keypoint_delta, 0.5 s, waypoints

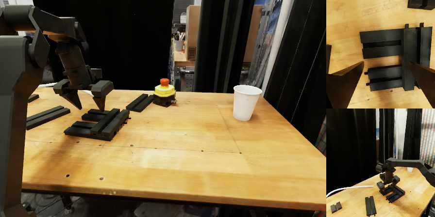R -237 266 556, 12 99 12, 94 -7 -32, 86. Camera 325, 0 43 90, 100 -1 0

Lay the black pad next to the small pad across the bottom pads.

R291521473544470580514486538
